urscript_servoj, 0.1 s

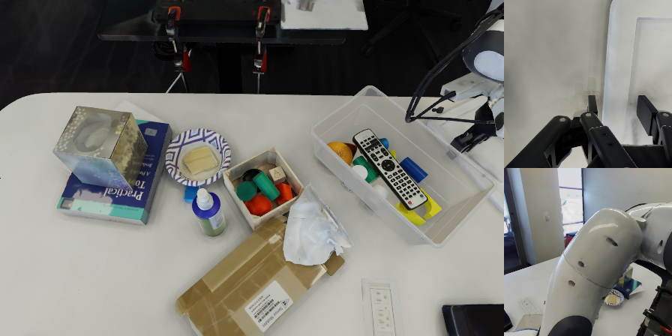R joints 54 73 -2 -71 2 144 24, 431 563 19, 0 -1 -100, -45 89 -1, 44. Camera 810 64 687, -45 0 -89, 1 100 0
servoj([0.9403, 1.2742, -0.0322, -1.2420, 0.0328, 2.5147, 0.4122])
rq_move(127)

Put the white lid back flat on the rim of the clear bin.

servoj([0.9362, 1.2821, -0.0296, -1.2321, 0.0354, 2.5194, 0.4116])
rq_move(128)
